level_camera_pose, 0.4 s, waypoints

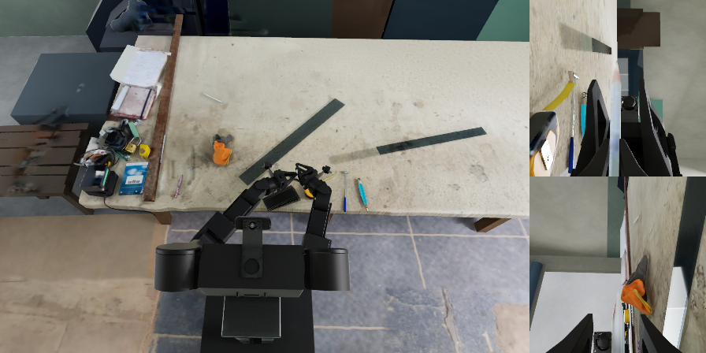R 151 1156 711, -59 5 80, 7 100 -1, 31. L 133 1157 673, 89 6 45, 8 -100 -3, 6. Camera 1278, 0 87 50, 100 0 0
R538789428441505580507600499031 L533789418589506545508400497006

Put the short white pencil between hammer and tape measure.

R537789428440506580508600499001 L533789418589506545508400497001
